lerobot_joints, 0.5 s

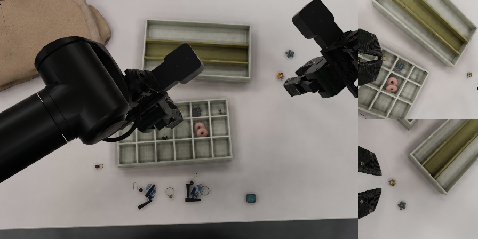R joints -38 -43 54 -85 -40 58 14, 475 -245 51, 26 22 -94, 64 -76 0, 24. L joints -44 24 -70 -89 42 63 -4, 418 4 48, 19 -33 -93, -87 -50 0, 7. Camera 157 3 943, 26 -1 -97, -4 -100 0
{"right_j1.pos": -38.3, "right_j2.pos": -42.7, "right_j3.pos": 54.3, "right_j4.pos": -85.0, "right_j5.pos": -40.1, "right_j6.pos": 57.7, "right_j7.pos": 13.5, "right_grip.pos": 25, "left_j1.pos": -44.2, "left_j2.pos": 24.3, "left_j3.pos": -69.5, "left_j4.pos": -89.0, "left_j5.pos": 41.6, "left_j6.pos": 63.2, "left_j7.pos": -3.5, "left_grip.pos": 7}

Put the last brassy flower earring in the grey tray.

{"right_j1.pos": -39.1, "right_j2.pos": -42.1, "right_j3.pos": 54.9, "right_j4.pos": -83.7, "right_j5.pos": -39.6, "right_j6.pos": 57.2, "right_j7.pos": 14.2, "right_grip.pos": 26, "left_j1.pos": -44.1, "left_j2.pos": 24.2, "left_j3.pos": -68.5, "left_j4.pos": -90.4, "left_j5.pos": 42.6, "left_j6.pos": 65.1, "left_j7.pos": -2.4, "left_grip.pos": 23}
